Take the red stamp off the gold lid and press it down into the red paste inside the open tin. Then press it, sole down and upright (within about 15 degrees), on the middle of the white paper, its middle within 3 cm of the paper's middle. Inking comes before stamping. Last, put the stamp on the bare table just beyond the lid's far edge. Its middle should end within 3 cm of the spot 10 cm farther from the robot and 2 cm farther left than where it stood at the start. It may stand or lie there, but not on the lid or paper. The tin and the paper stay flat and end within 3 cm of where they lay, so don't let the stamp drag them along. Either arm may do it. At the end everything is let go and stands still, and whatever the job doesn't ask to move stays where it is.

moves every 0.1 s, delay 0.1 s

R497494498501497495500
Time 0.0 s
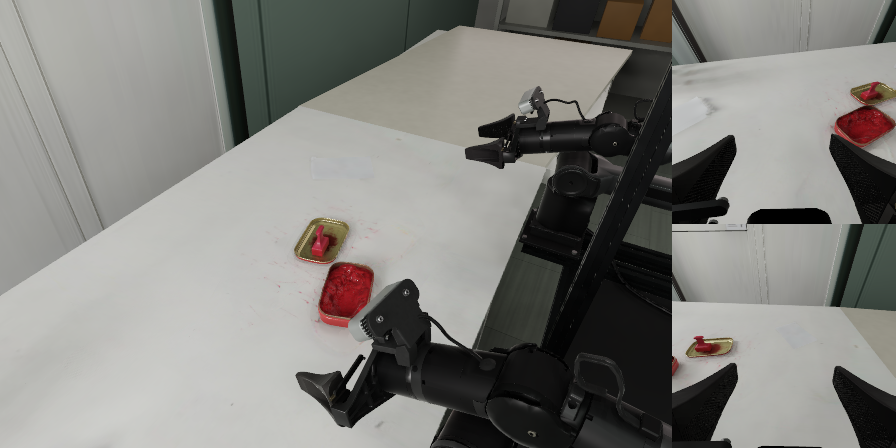C538 R569606456414530542544501590100 L498611334426543552561508579100

R494489496502494489500
R485479493505488481500
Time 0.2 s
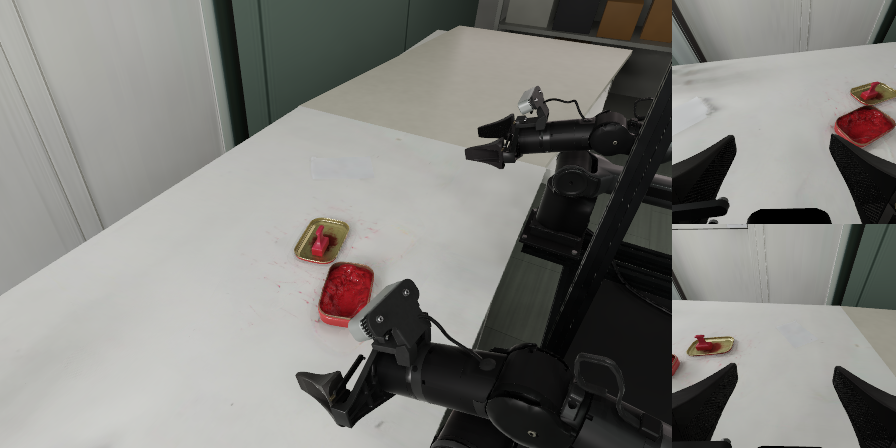C538 R568606455415532540543501590100 L498611334426543552561508579100

R478472491507484475500
R468471491509479472492
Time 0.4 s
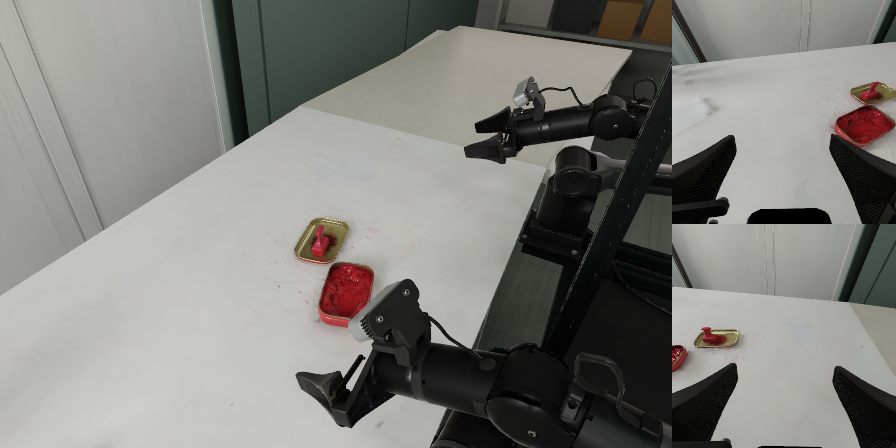C538 R565601453416544533534494594100 L498611334426543552561508579100

R461474491509476471492
R453482490508472472490
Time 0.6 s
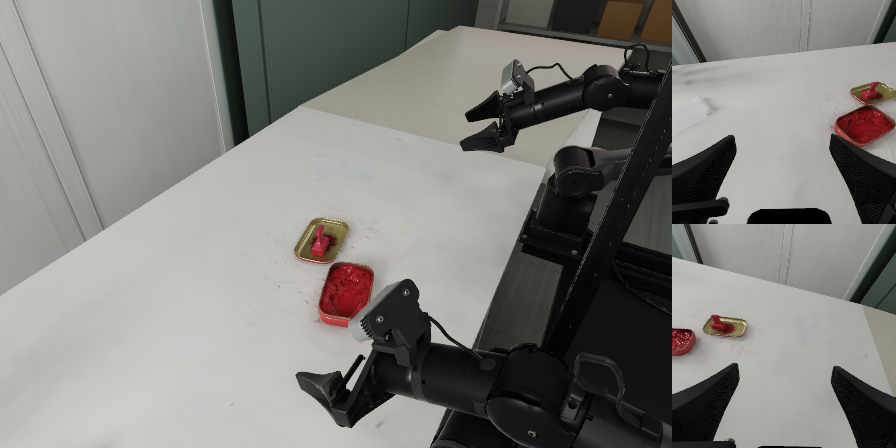C538 R559596452421556526520484597093 L498611334426543552561508579100

R447487488506469474494
R442495486504467477490
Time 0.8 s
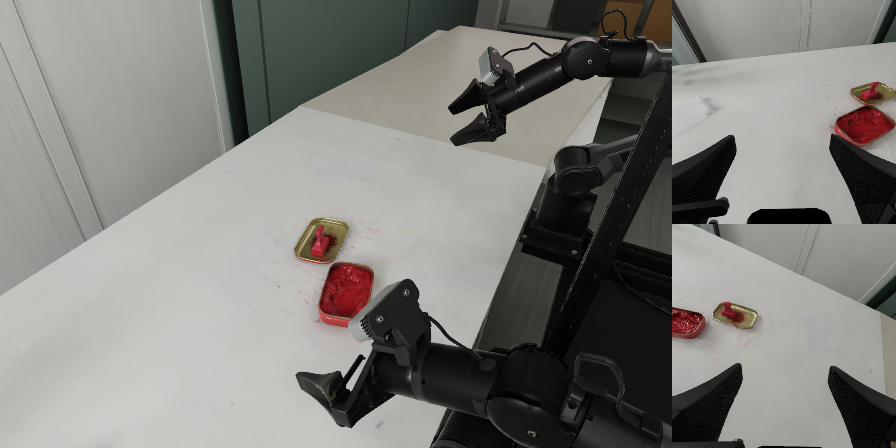C538 R553594450426565517505481598089 L498611334426543552561508579100

R439501486504467479493
R436510483502465481490
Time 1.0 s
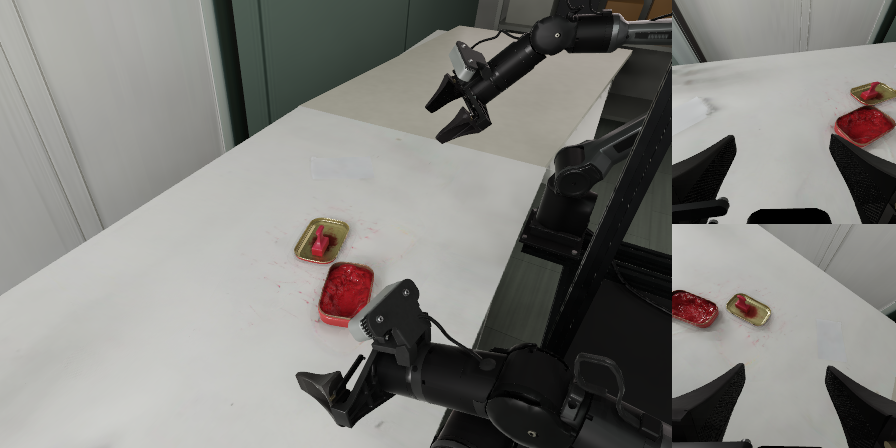C538 R541593448435576503481479596081 L498611334426543552561508579100

R435516480501464483493
R436527477499462485491
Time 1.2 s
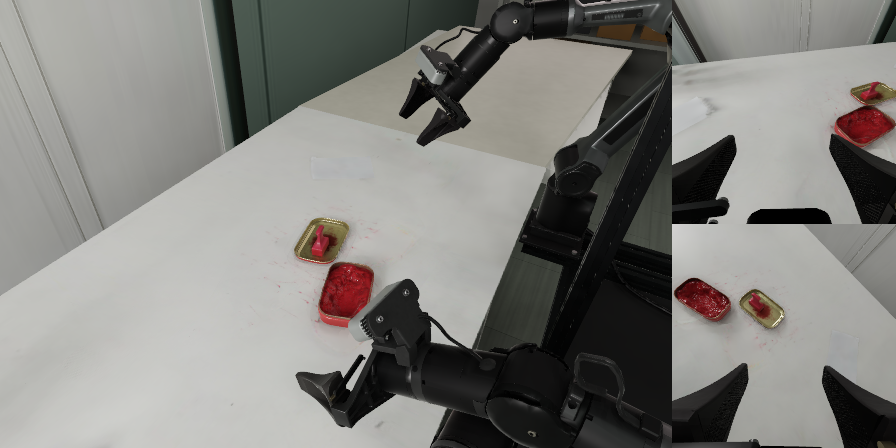C538 R532596446442582494465482592076 L498611334426543552561508579100

R437533474497462487494
R440542471495461489493
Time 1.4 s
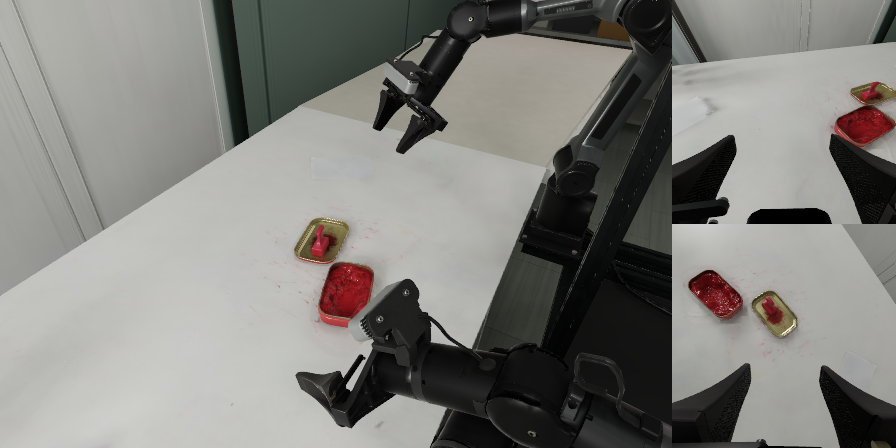C538 R521600443452586483446487583070 L498611334426543552561508579100

R443548468494461491495
R451553466492462494495
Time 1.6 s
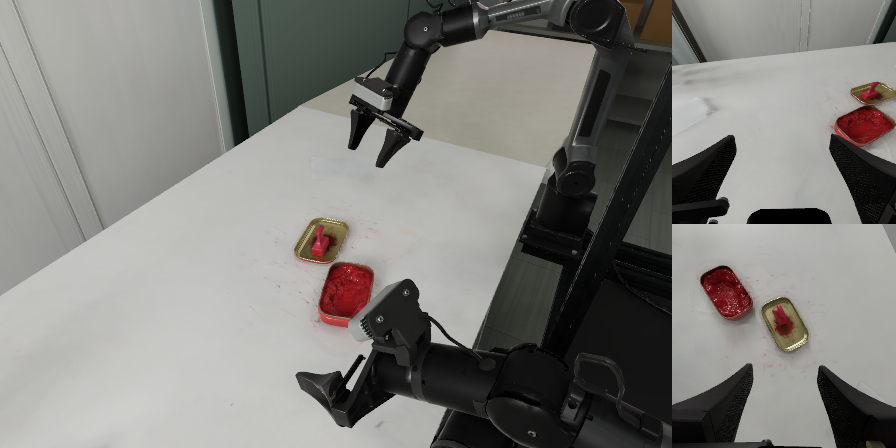C538 R509610438466588468425495566065 L498611334426543552561508579100

R457556466491463496500
R470547471492471497500
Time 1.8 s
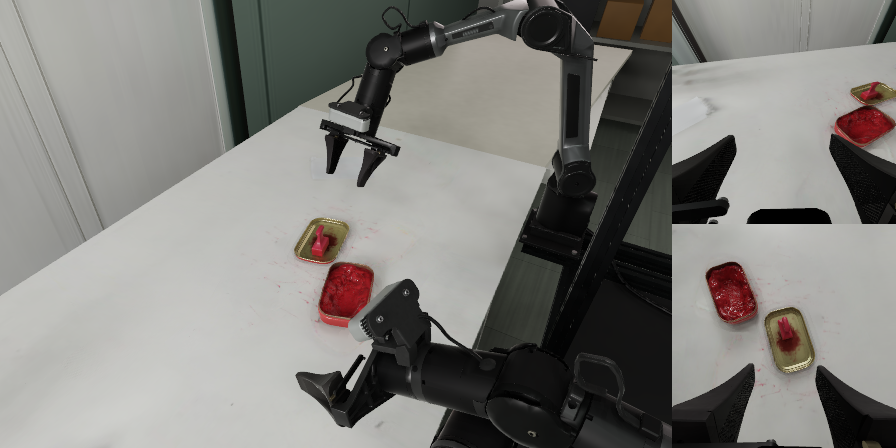C538 R500620433475587458413500550063 L498611334426543552561508579100

R481536476493478499500
R491518485495487500500
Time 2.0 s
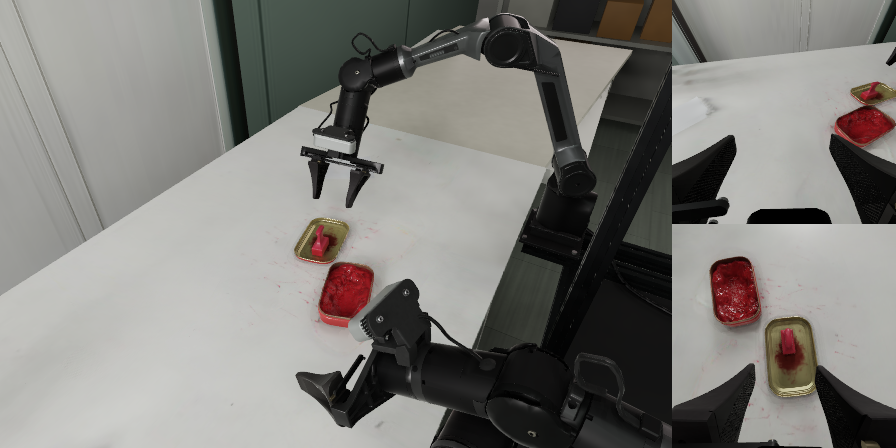C538 R497628429483586452408503538062 L498611334426543552561508579100

R496506492497493501500
R499499496498496500500
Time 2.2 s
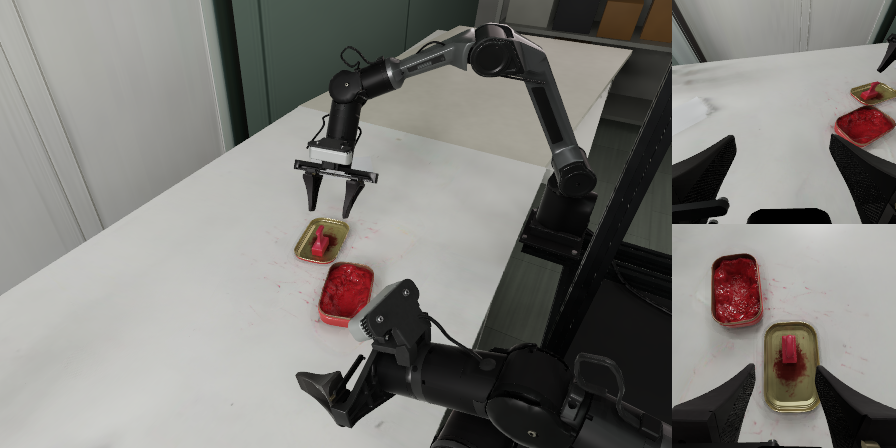C538 R496630428485585450406503534062 L498611334426543552561508579100

R500498497
R500498498
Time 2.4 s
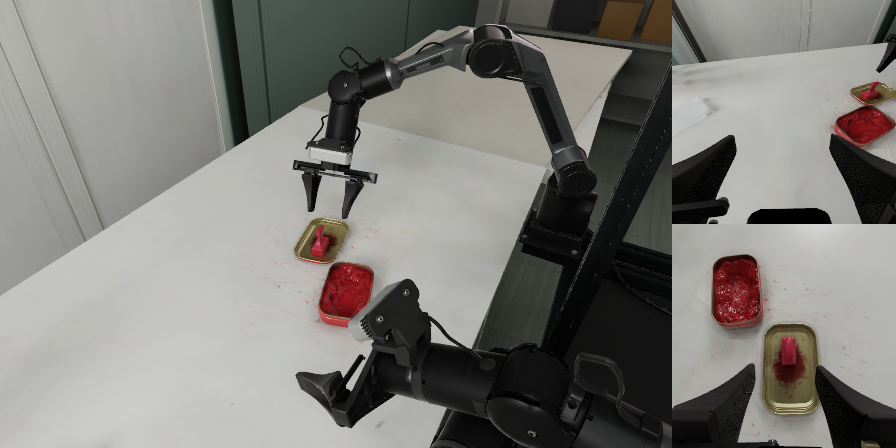C538 R496629428485585450406503533062 L498611334426543552561508579100

R501499498
hold
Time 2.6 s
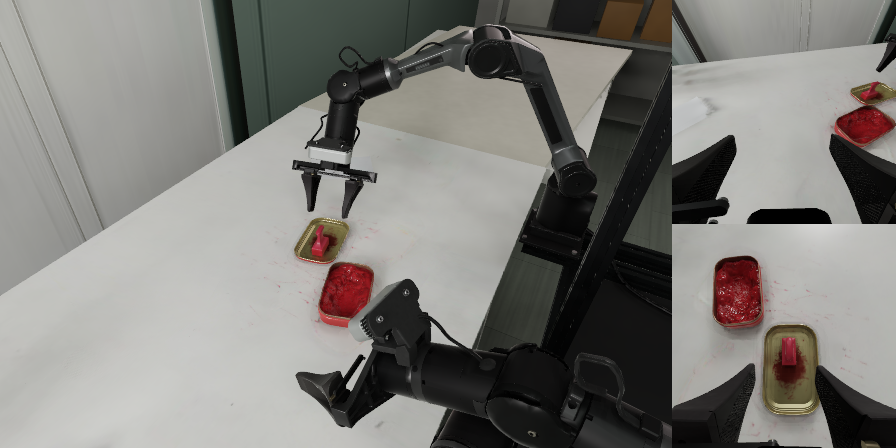C538 R496629427486585449406503533062 L498611334426543552561508579100

hold
hold
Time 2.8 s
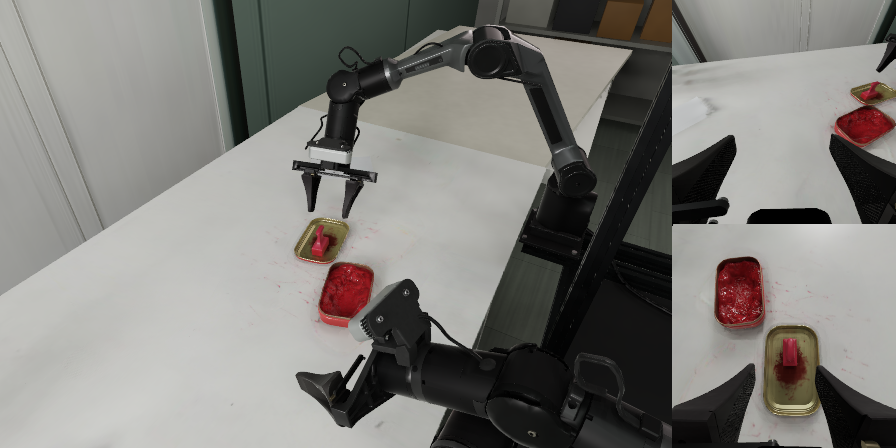C538 R496629427486585449405504532062 L498611334426543552561508579100

hold
hold
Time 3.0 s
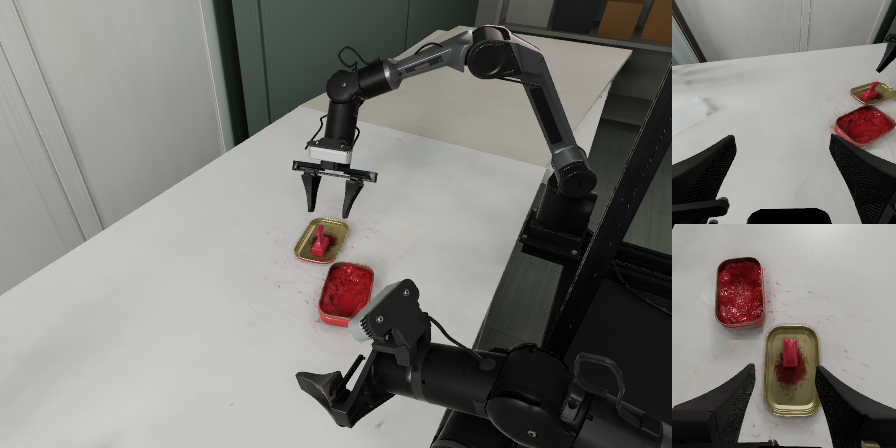C538 R496629427486584448405504532062 L498611334426543552561508579100

R495508495
R490516490500499500500
R489521486
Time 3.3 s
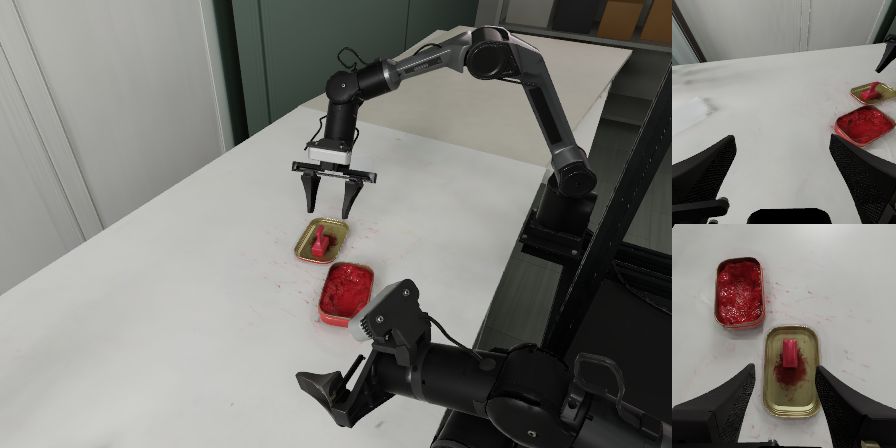C538 R495631426487584448405505531062 L498611334426543552561508579100

R490523486
R492518490
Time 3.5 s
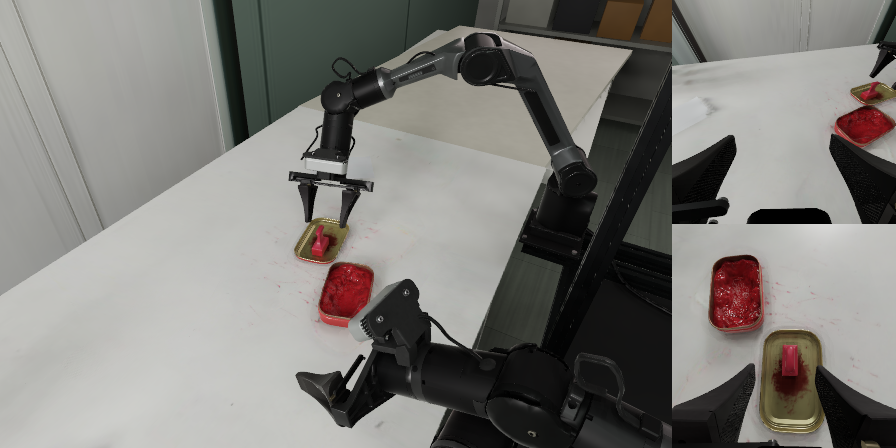C538 R494635423488584448405506530062 L498611334426543552561508579100

R494513494
R496507497501501502460
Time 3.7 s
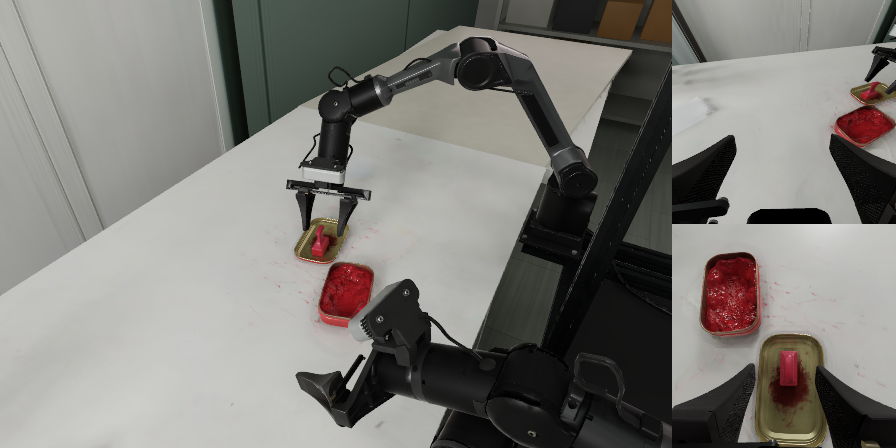C538 R493637422488584448405505530062 L498611334426543552561508579100

R498505499501501501460
R499504500501501501460
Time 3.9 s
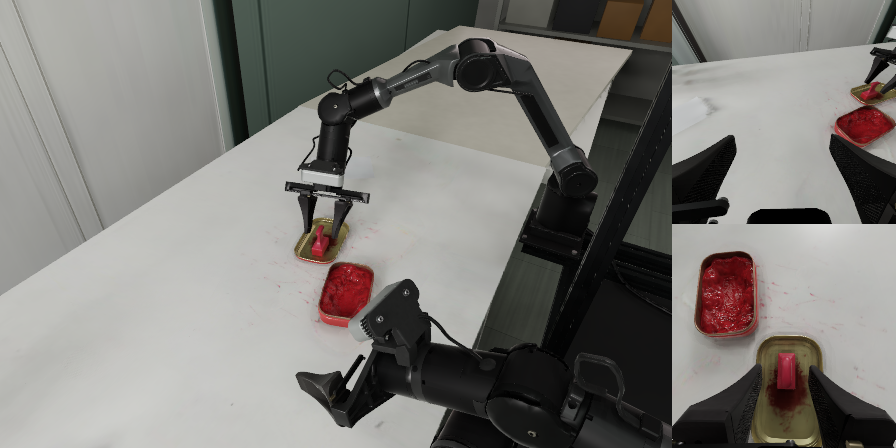C538 R492637422487584448405504530029 L498611334426543552561508579100

R500503501501500500472
R501503501501500500486
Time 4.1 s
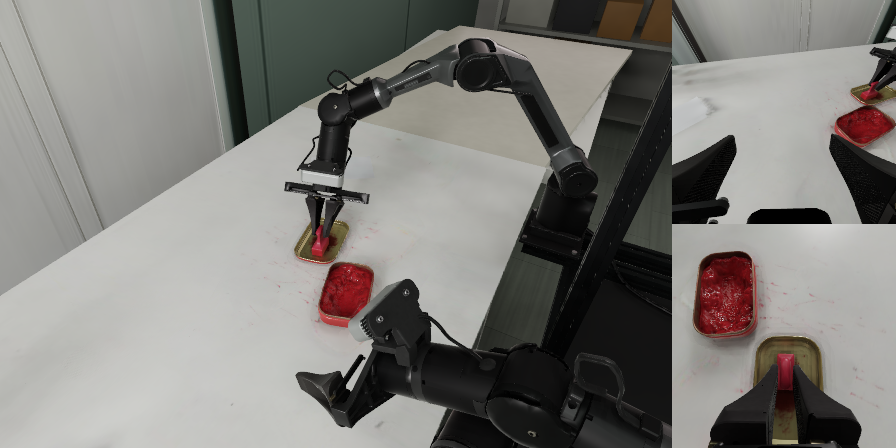C538 R492637422487584448405503530010 L498611334426543552561508579100

R501503501501501500491
R501503500501501500491
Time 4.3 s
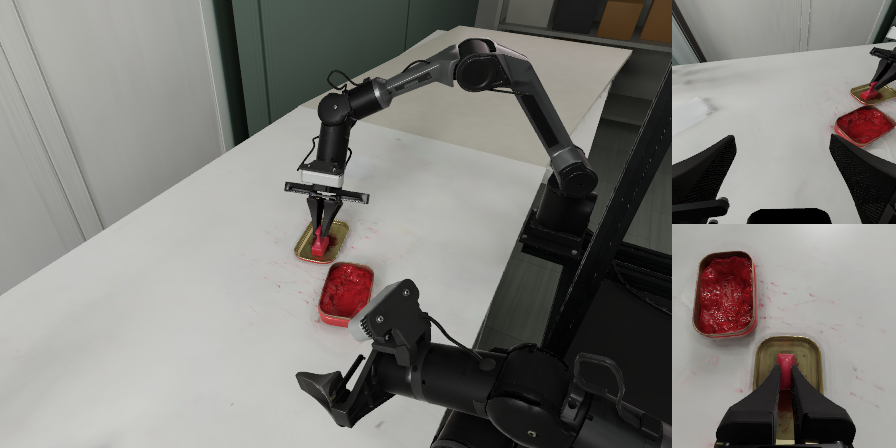C538 R492637422486584448405503530010 L498611334426543552561508579100

R501503500500500500491
R501491500
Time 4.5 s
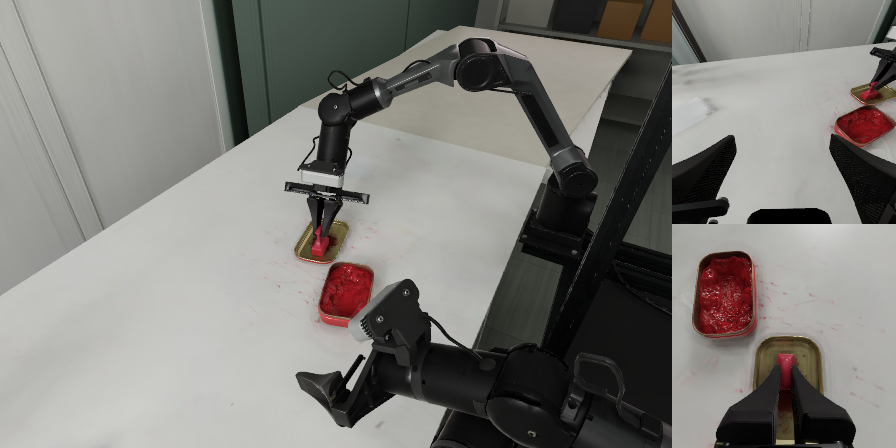C538 R492637422486584448405503530010 L498611334426543552561508579100

R501480500
R503471495500506499491
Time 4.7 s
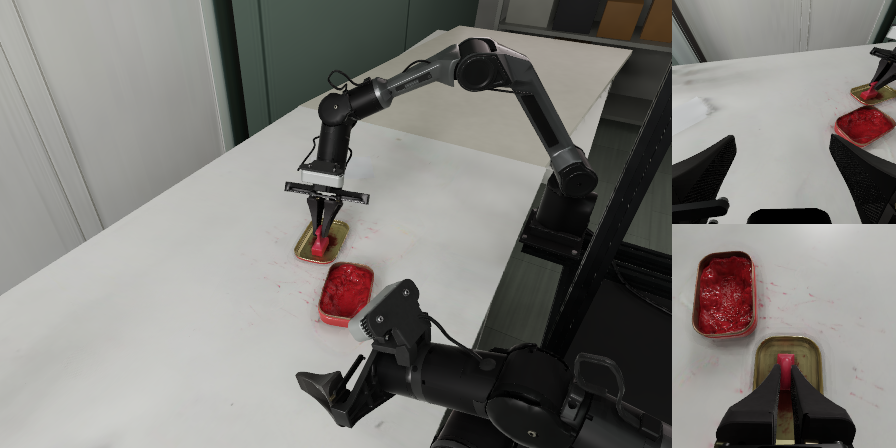C538 R492637421487584448405504530010 L498611334426543552561508579100

R504463489500511500491
R506465479500517501491
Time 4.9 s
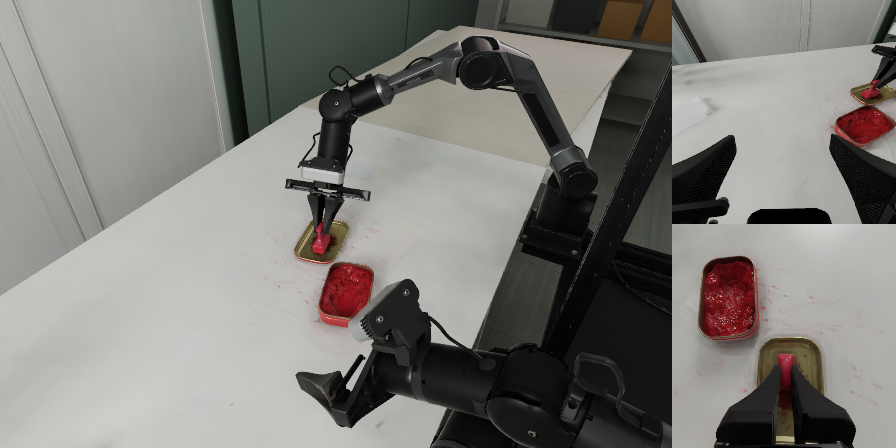C538 R493632420485585449406504534010 L498611334426543552561508579100

R508474473501522501491
R508484470501525501491
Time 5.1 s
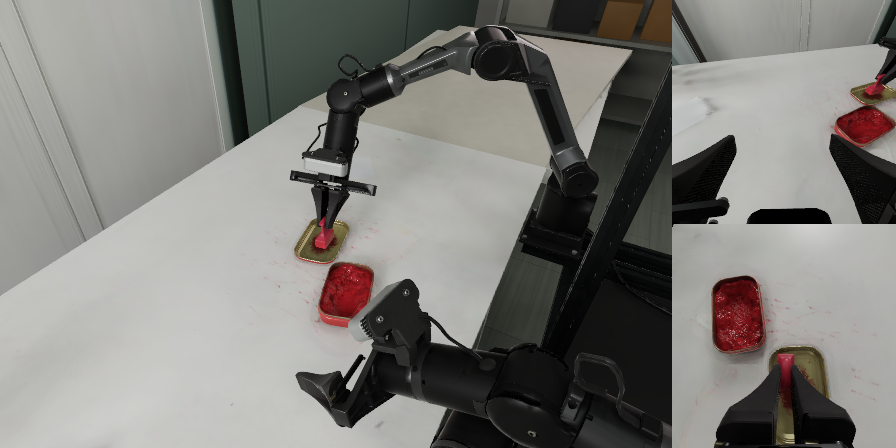C538 R495628415481585451410505543010 L498611334426543552561508579100

R507489470500527501491
R507492472500527502491
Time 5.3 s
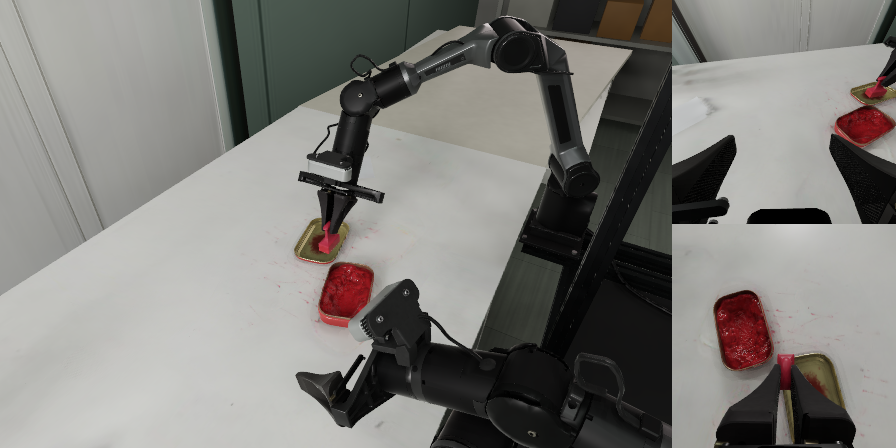C538 R497627409475586455417505556010 L498611334426543552561508579100

R507492474500527502491
R506492473500527502491
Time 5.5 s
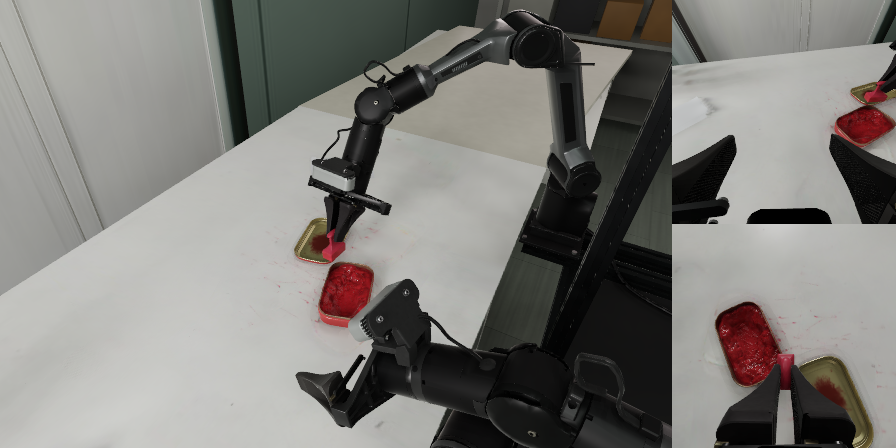C538 R500627404469586460426505567010 L498611334426543552561508579100

R506491473500527502491
R506491471500526503491
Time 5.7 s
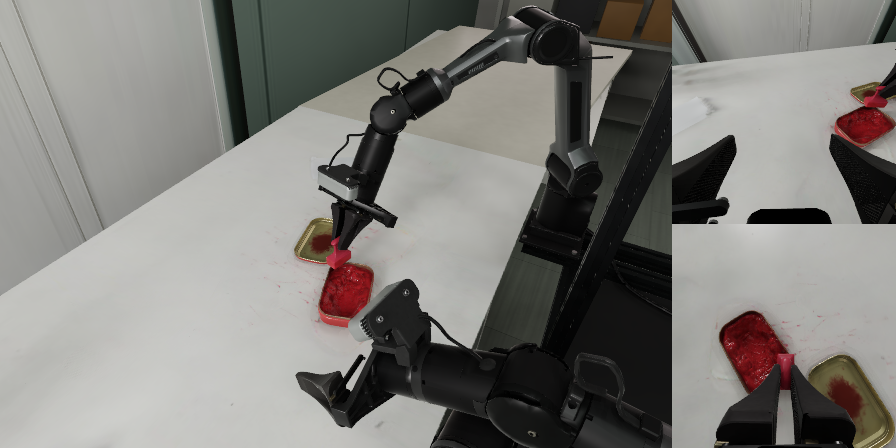C538 R501628399464587465436505577010 L498611334426543552561508579100

R507491471500525503491
R505491475500521503491
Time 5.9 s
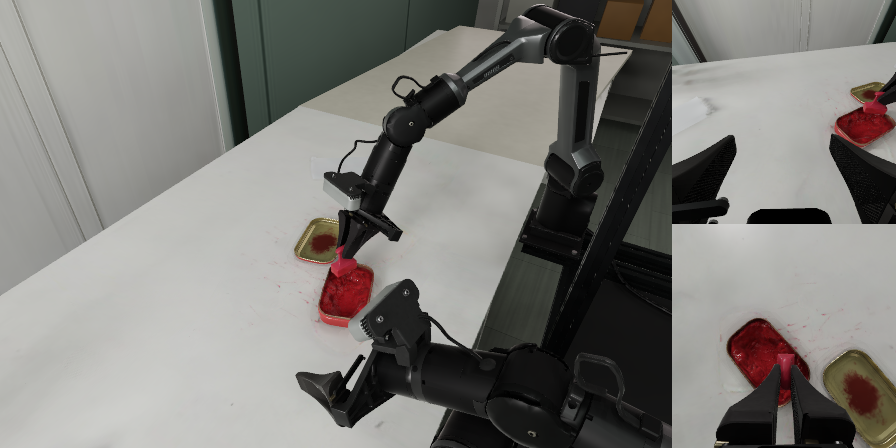C538 R504628394460587472447503585010 L498611334426543552561508579100

R502491481500516503491
R499490490499510504491
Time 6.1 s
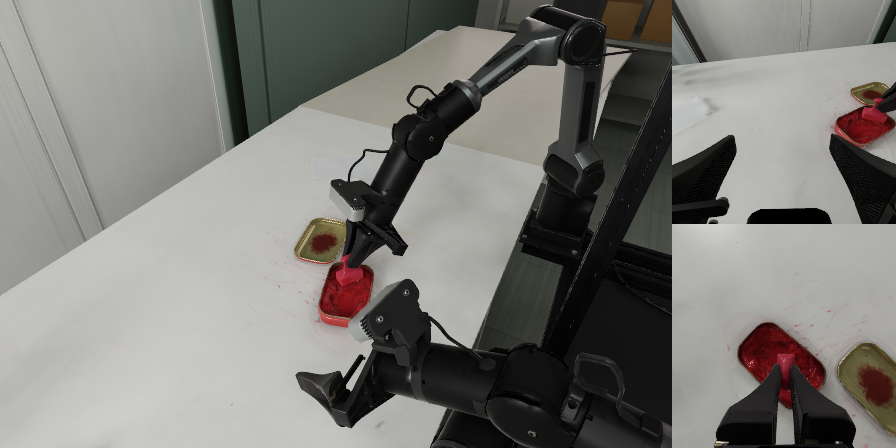C538 R505628390458588477455502590010 L498611334426543552561508579100

R496490497499506504491
R495490500499503503491
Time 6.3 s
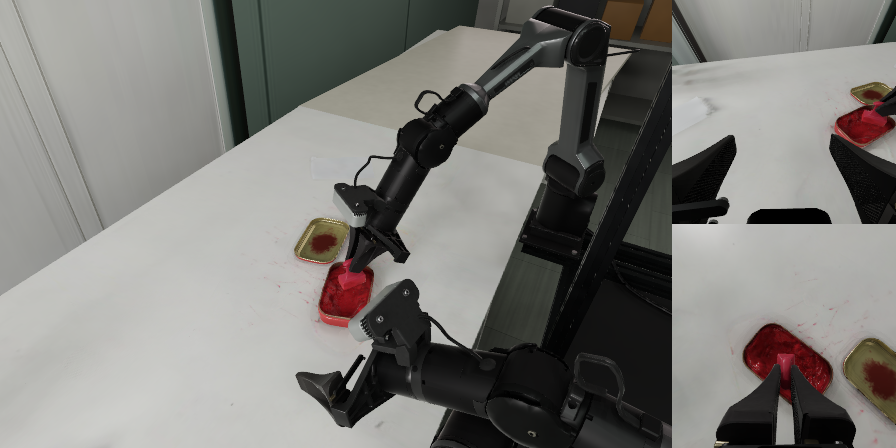C538 R506628389457587478459502591010 L498611334426543552561508579100

R495490500499501503491
R495490501499501503491
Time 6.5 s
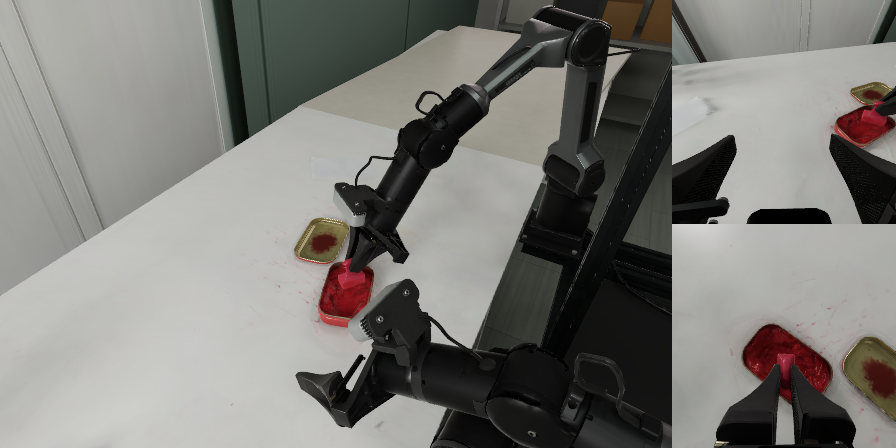C538 R505628389456587479459502591010 L498611334426543552561508579100

R495490501499501503491
R495491500
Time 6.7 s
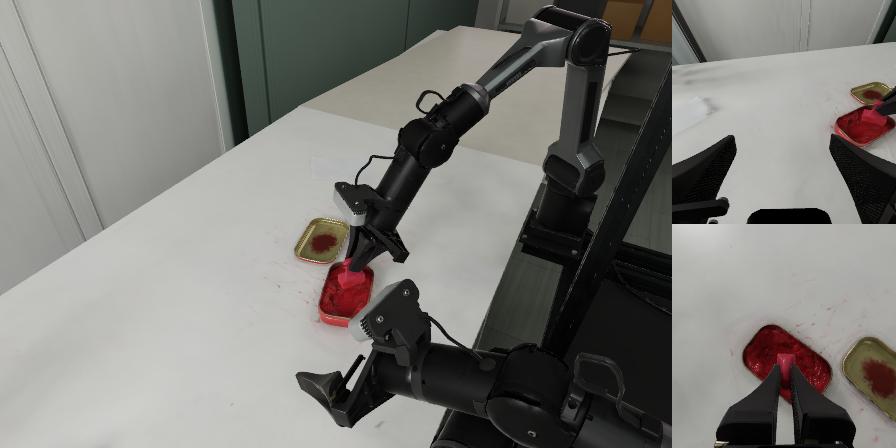C538 R505627389456587479460502591010 L498611334426543552561508579100

R496494500
R497496499
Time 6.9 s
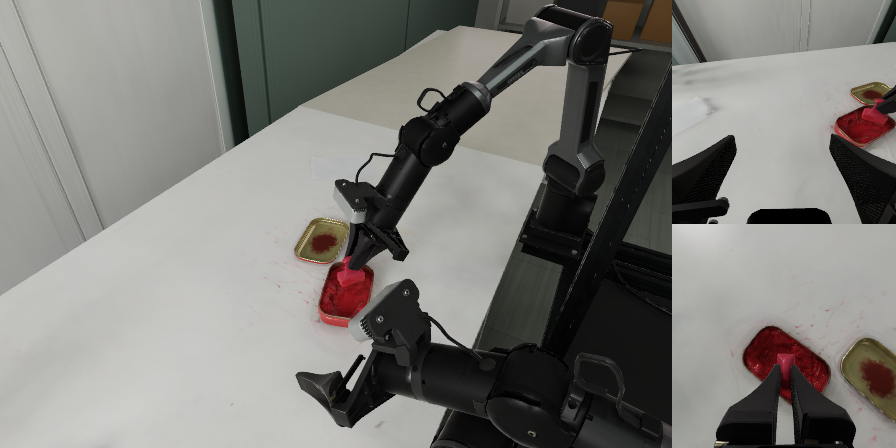C538 R505627389455587479460502592010 L498611334426543552561508579100

R497496499
R498497499
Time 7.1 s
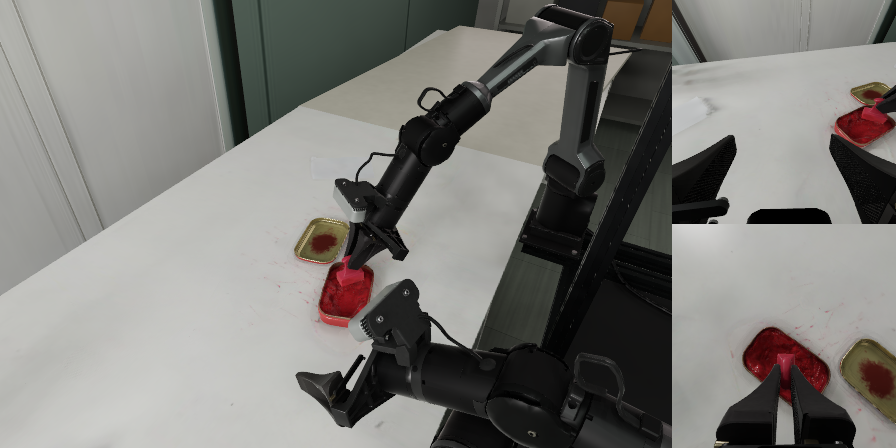C538 R505626389455586479460502592010 L498611334426543552561508579100

R499498500
R500500500
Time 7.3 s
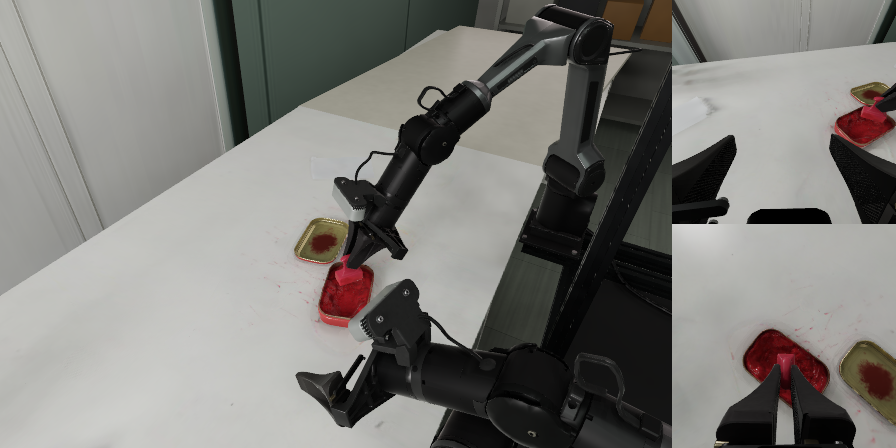C538 R504626389454586478460502592010 L498611334426543552561508579100

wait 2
R498510500
R496520499
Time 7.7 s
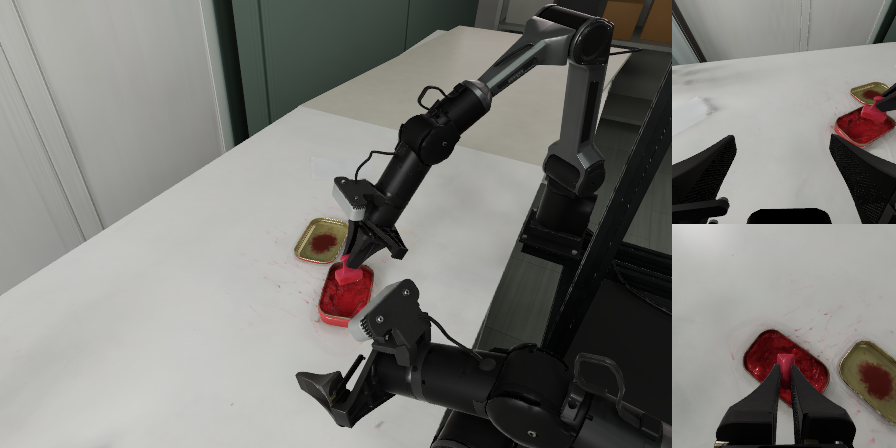C538 R504625389454586478460502592010 L498611334426543552561508579100

R497531499
R500541501
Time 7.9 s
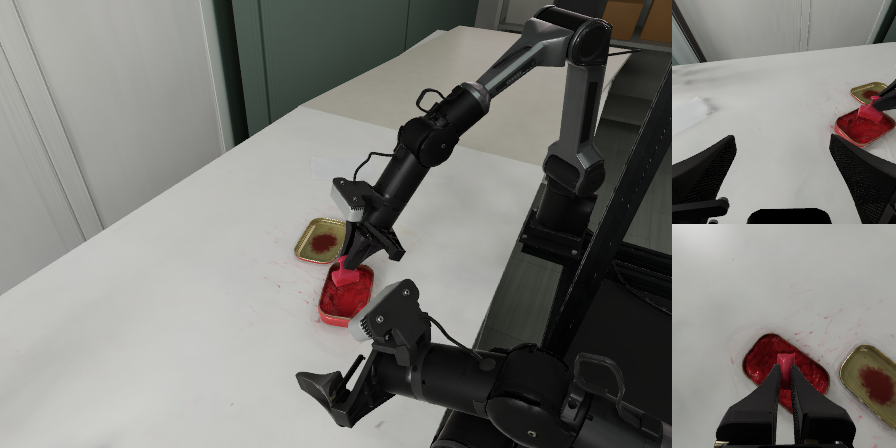C538 R502628388452585477460502592010 L498611334426543552561508579100

R504539502
R505532503
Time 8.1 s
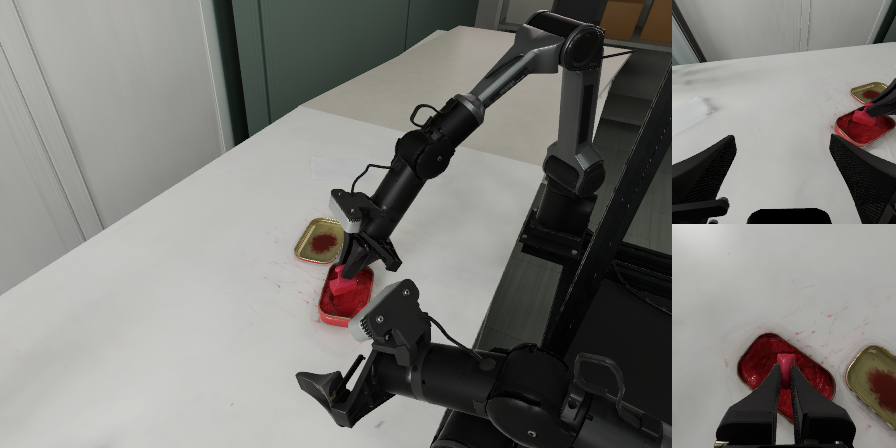C538 R502632388452585478460502592010 L498611334426543552561508579100

R508525504
R510522505
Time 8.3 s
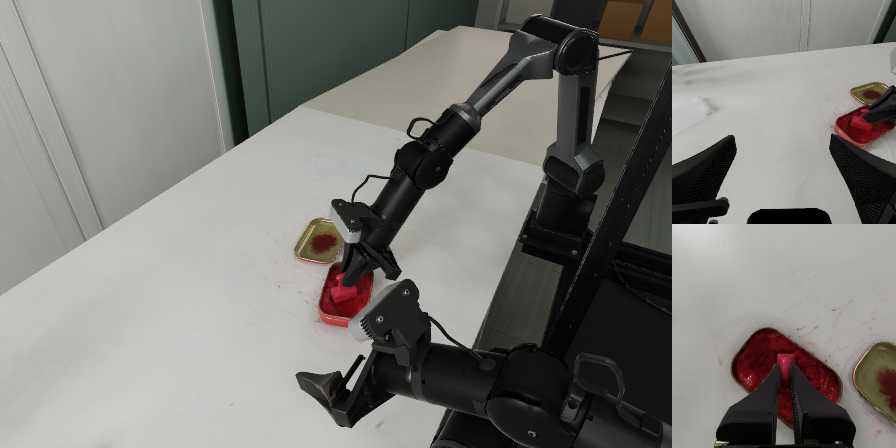C538 R503636388452585478460502592010 L498611334426543552561508579100

R509518505
R508515504501500497491
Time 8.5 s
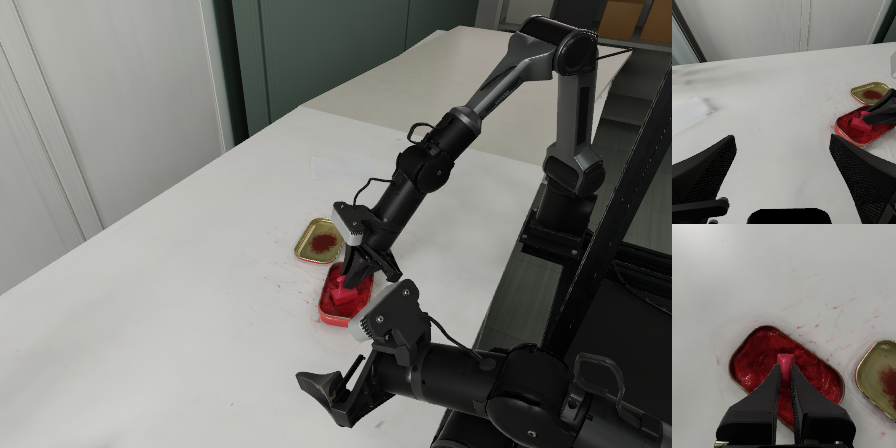C538 R503637388450584477460501592010 L498611334426543552561508579100

R509516504502500496491
R509516505502500496491
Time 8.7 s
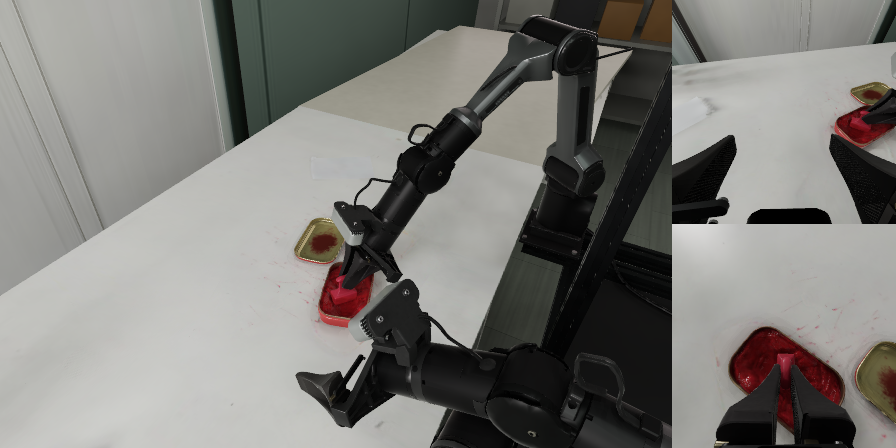C538 R503637388450584477460501592010 L498611334426543552561508579100

R509515504502500495491
R510516504502500495491
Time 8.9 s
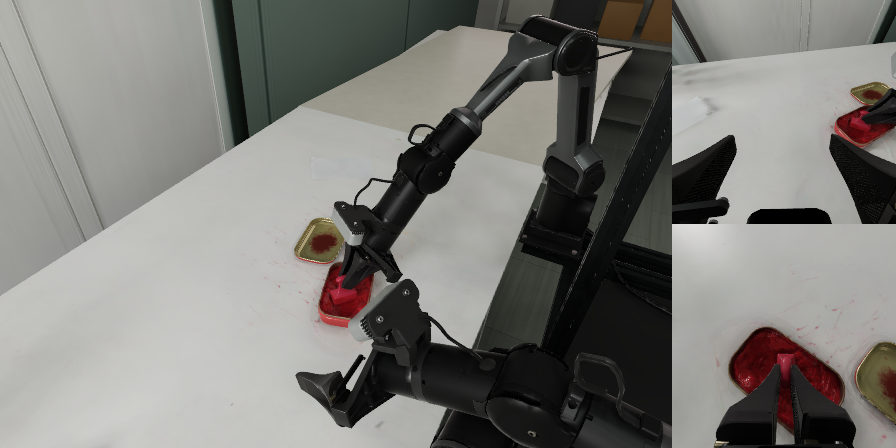C538 R502637388450583477460501592010 L498611334426543552561508579100

R509504504502500495491
R509492504502500495491
R509478504502500496491
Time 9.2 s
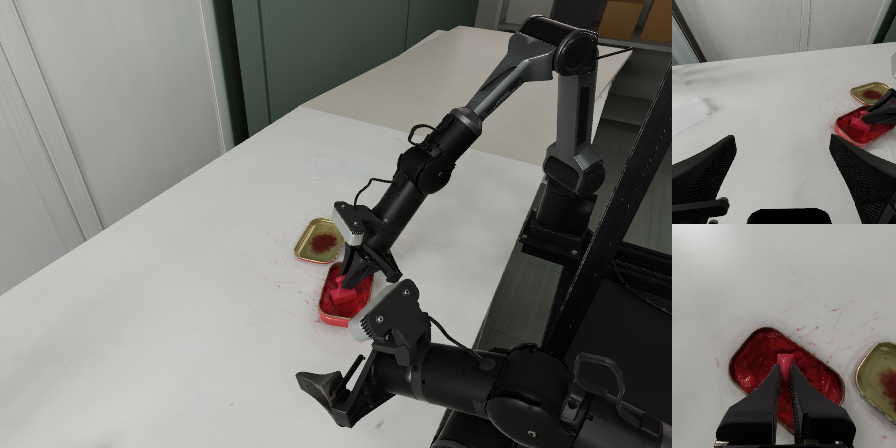C538 R503637389451584477460501592010 L498611334426543552561508579100

R506464503501500497491
R500448511500503500491
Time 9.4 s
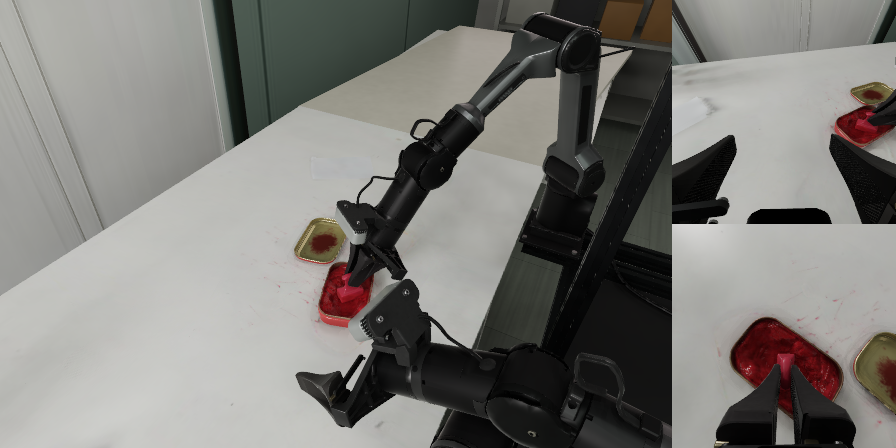C538 R506636390455587479460501592010 L498611334426543552561508579100

R494434519499505503491
R493446544499511504491
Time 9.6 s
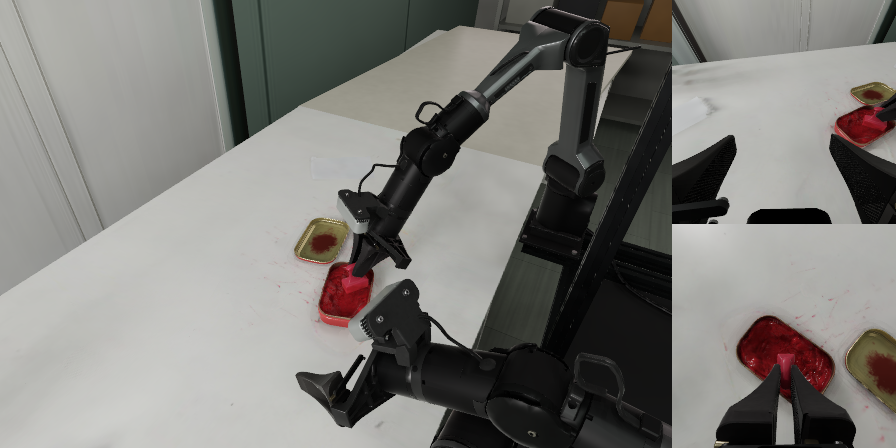C538 R507629391456588480461502592010 L498611334426543552561508579100

R493464565499516503491
R494480578499520503491
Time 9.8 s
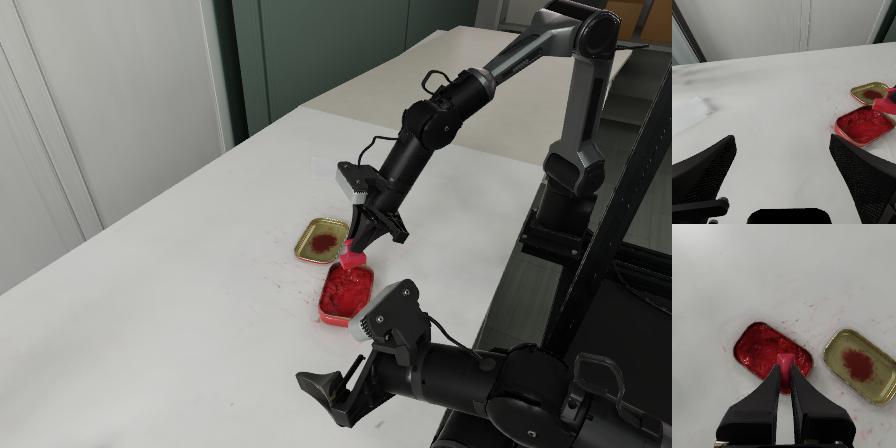C538 R506622398454587482467502594010 L498611334426543552561508579100

R497489583500521502491
R498490582500522502491
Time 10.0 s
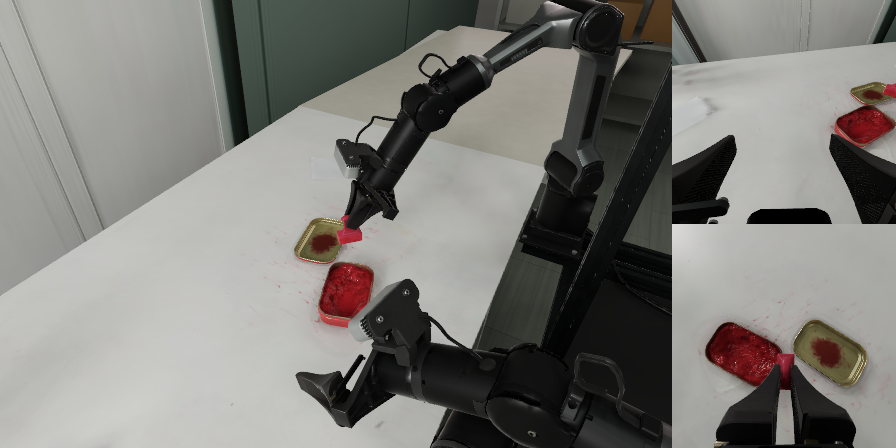C538 R505621415452587489481501598010 L498611334426543552561508579100

R496489581500522503491
R496488582500522504491
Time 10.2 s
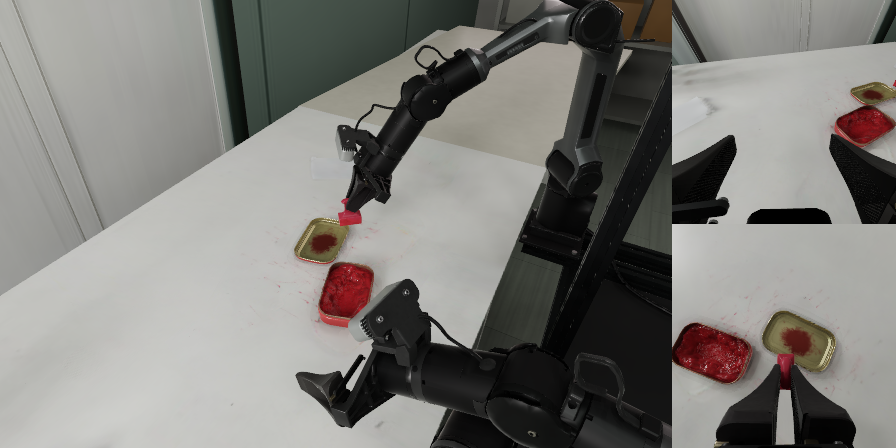C538 R505621428452588496493501600010 L498611334426543552561508579100

R496488583500522504491
R496488583500522504491
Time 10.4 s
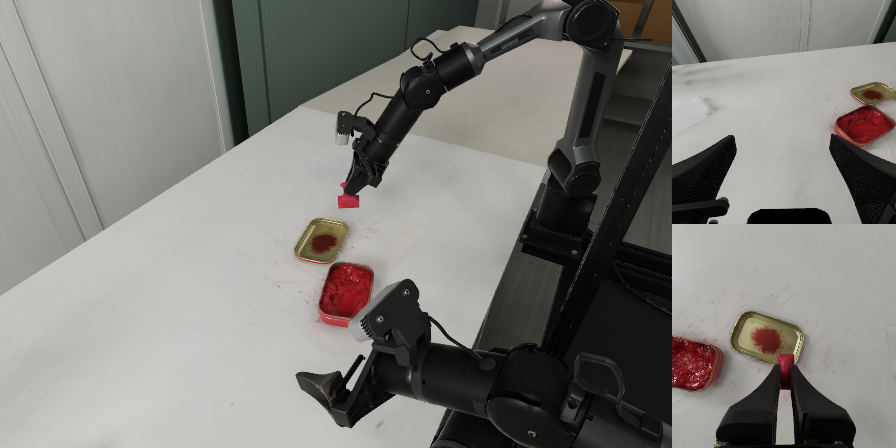C538 R505621439452588500503501600010 L498611334426543552561508579100

R495487583500521504491
R494488582501521504491
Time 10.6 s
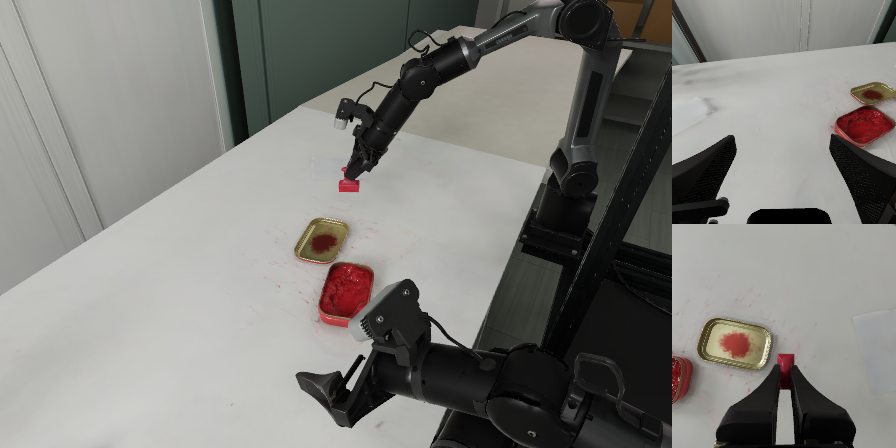C538 R506620456452587508519501598010 L498611334426543552561508579100

R495489583501520503491
R495491582501519502491
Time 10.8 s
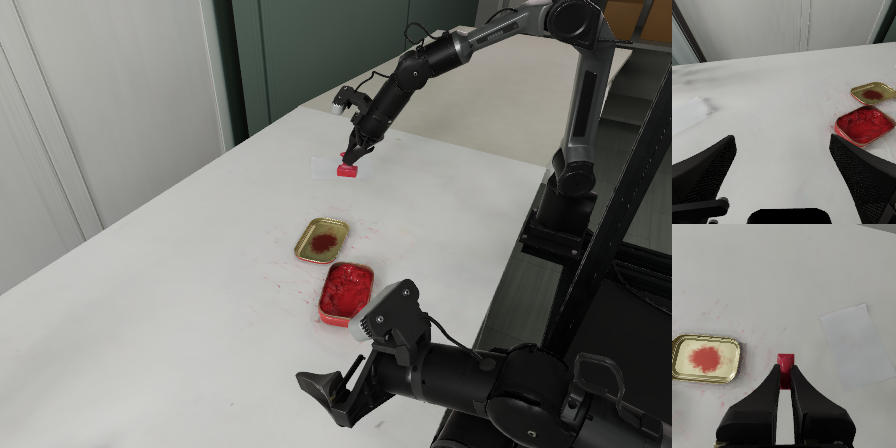C538 R505620469452587514530501595010 L498611334426543552561508579100

R496492584501519502491
R496509574501516502491
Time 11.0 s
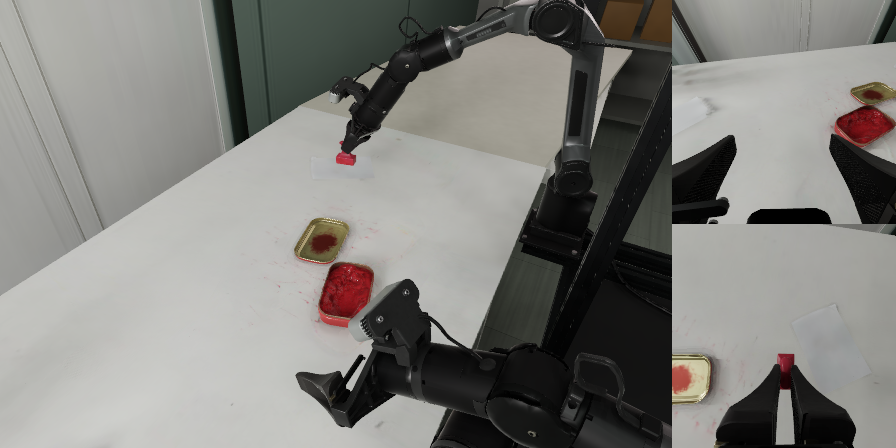C538 R505620482454587519540501592010 L498611334426543552561508579100

R497526564501513502491
R497538540501508502491
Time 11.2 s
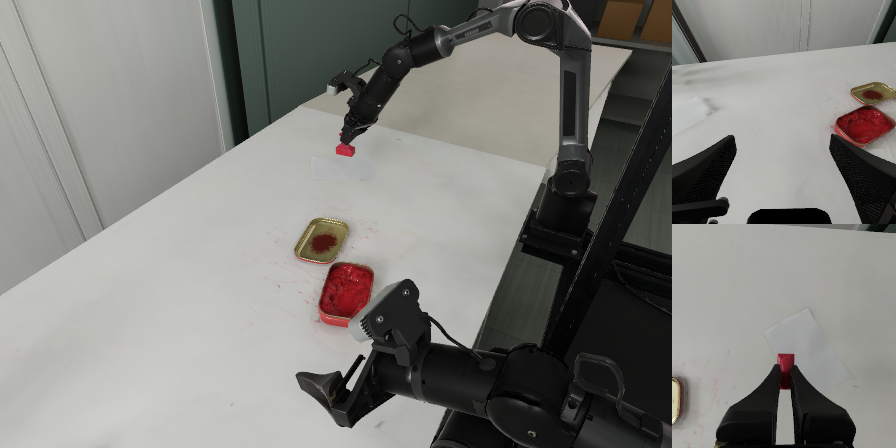C538 R505623491456587522546501589010 L498611334426543552561508579100

R494541521502504503491
R493528509502501504491
